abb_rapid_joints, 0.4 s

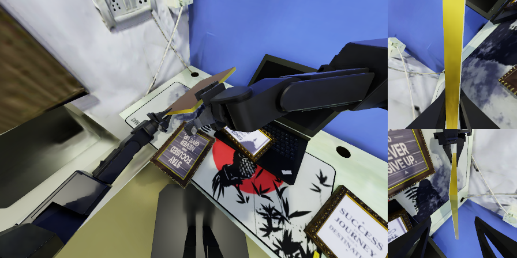R joints -76 29 93 -128 -21 22 74, 466 -7 214, 65 37 -66, 49 46 74, 69. L joints 7 -30 -28 91 -22 -5 16, 562 136 71, 76 -65 0, -42 -48 -77, 15. Torso joints 80. Base. Camera 219 25 494, 50 1 -86, 0 -100 -1
T_ROB_R: MoveAbsJ [-76.0,29.4,93.1,-128.3,-21.4,21.6,73.7], vmax, fine, tool0;
T_ROB_R: g_MoveTo 69.1;
T_ROB_L: MoveAbsJ [6.7,-30.2,-28.1,91.5,-21.8,-5.1,16.0], vmax, fine, tool0;
T_ROB_L: g_MoveTo 14.8;
Set_torso [80.0];
Set_base [0.0,0.0,0.0];

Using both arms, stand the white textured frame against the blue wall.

T_ROB_R: MoveAbsJ [-77.3,27.5,94.6,-125.1,-15.2,24.1,69.4], vmax, fine, tool0;
T_ROB_R: g_MoveTo 70.3;
T_ROB_L: MoveAbsJ [7.0,-30.2,-28.1,91.5,-21.8,-5.1,15.9], vmax, fine, tool0;
T_ROB_L: g_MoveTo 0.0;
